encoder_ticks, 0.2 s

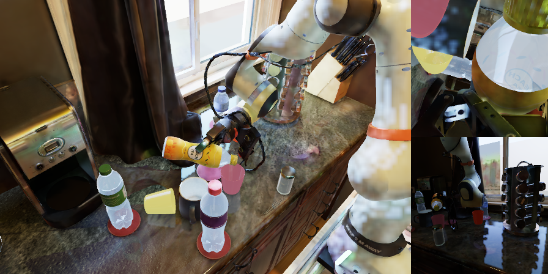R joints -25 30 13 -128 67 92 -83, 445 169 155, -12 99 -6, -28 2 96, 62. Camera -7 548 749, 55 -50 -66, -67 -74 0
1760,2389,2199,597,2810,3092,1100,62

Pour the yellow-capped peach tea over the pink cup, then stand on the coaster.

1763,2383,2197,593,2813,3095,1101,22
